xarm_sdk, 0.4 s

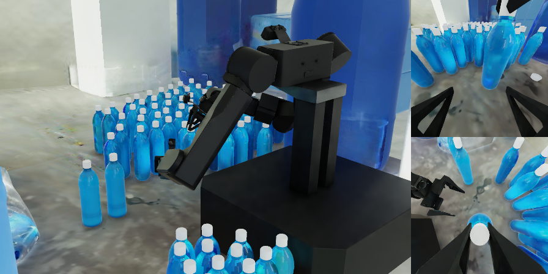R 471 75 323, 27 57 -77, 90 -43 0, 30. L 428 189 205, 68 -68 -27, -71 -71 0, 99. Camera -976 1230 954, 71 -61 -34, -65 -76 0
right.set_servo_cartesian([470.9, 75.3, 322.7, -179.9, -39.5, 64.4])
right.set_gripper_position(252)
left.set_servo_cartesian([427.9, 189.4, 204.9, 179.0, -74.1, -44.1])
left.set_gripper_position(843)

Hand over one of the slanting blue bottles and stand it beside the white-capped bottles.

right.set_servo_cartesian([469.1, 76.4, 322.0, -179.6, -39.4, 64.4])
right.set_gripper_position(0)
left.set_servo_cartesian([430.2, 160.3, 195.4, 179.4, -76.0, -49.9])
left.set_gripper_position(850)
